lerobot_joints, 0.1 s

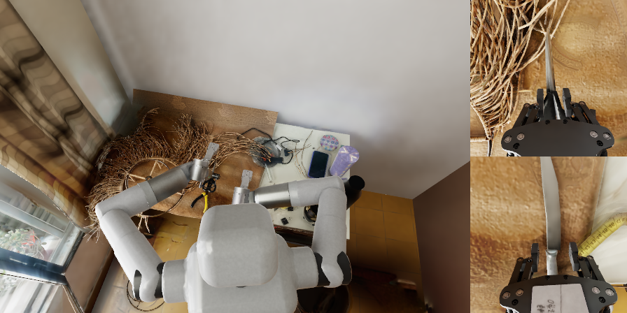R joints 68 22 -105 -104 139 -16 -79, 357 -44 23, 31 -8 -95, -25 -97 0, 39. L joints -68 35 88 -96 -121 39 55, 477 91 80, 38 -13 -91, -33 -94 0, 25. Camera -94 18 1224, 50 -3 -86, -7 -100 0
{"right_j1.pos": 68.3, "right_j2.pos": 22.0, "right_j3.pos": -104.6, "right_j4.pos": -103.6, "right_j5.pos": 138.9, "right_j6.pos": -16.4, "right_j7.pos": -78.6, "right_grip.pos": 55, "left_j1.pos": -68.2, "left_j2.pos": 35.4, "left_j3.pos": 88.3, "left_j4.pos": -95.8, "left_j5.pos": -120.9, "left_j6.pos": 38.7, "left_j7.pos": 55.0, "left_grip.pos": 35}

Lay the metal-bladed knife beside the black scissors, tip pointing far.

{"right_j1.pos": 72.1, "right_j2.pos": 25.6, "right_j3.pos": -103.8, "right_j4.pos": -108.0, "right_j5.pos": 141.2, "right_j6.pos": -15.5, "right_j7.pos": -79.5, "right_grip.pos": 57, "left_j1.pos": -67.8, "left_j2.pos": 35.5, "left_j3.pos": 88.5, "left_j4.pos": -97.0, "left_j5.pos": -121.0, "left_j6.pos": 37.8, "left_j7.pos": 55.9, "left_grip.pos": 0}
